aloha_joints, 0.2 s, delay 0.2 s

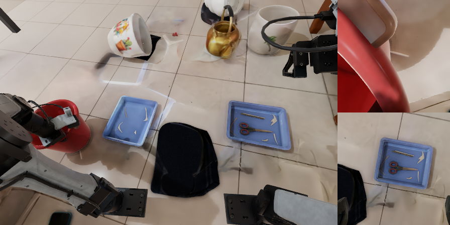R joints -13 77 97 -83 -5 -12, 275 -281 438, 46 -2 -89, 0 -100 2, 98. L joints 52 104 65 -46 0 97, 205 492 159, 5 6 -100, -70 -71 -8, 5. Camera -3 0 712, 51 11 -85, 6 -99 -9
[0.906, 1.823, 1.140, -0.811, 0.007, 1.690, 0.05, -0.230, 1.344, 1.700, -1.455, -0.087, -0.214, 1.00]

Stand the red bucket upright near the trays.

[0.906, 1.774, 1.205, -0.870, 0.015, 1.695, 0.00, -0.230, 1.344, 1.700, -1.455, -0.087, -0.214, 1.00]
